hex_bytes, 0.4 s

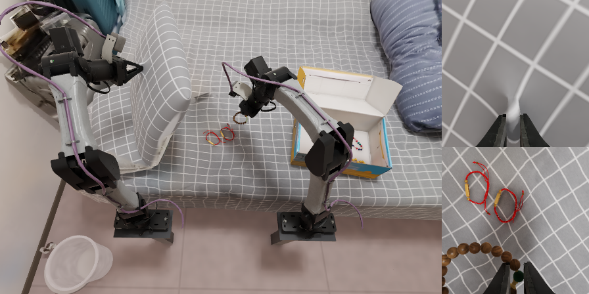R 100 714 523, -30 93 22, 59 0 81, 9. L -248 524 544, 69 44 57, 71 -27 -65, 9. Camera 924, 1 89 46, 100 -2 0

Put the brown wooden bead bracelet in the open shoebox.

63D8D476C8217FE73CF347E982A84380B7CA7F2FFF
